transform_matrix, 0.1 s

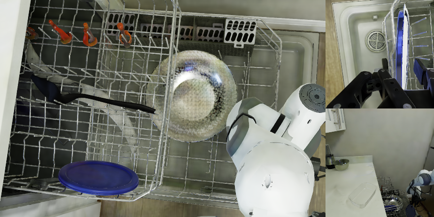R 485 -144 -508, -26 13 -96, 20 98 8, 44. Camera 443 -8 697, 13 13 -98, 1 -99 -13
matrix: -0.944 0.197 -0.264 0.485 0.167 0.977 0.132 -0.144 0.283 0.080 -0.956 -0.508; gripper: 0.044

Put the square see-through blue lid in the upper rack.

matrix: -0.950 0.198 -0.242 0.496 0.169 0.976 0.136 -0.124 0.263 0.089 -0.961 -0.523; gripper: 0.045
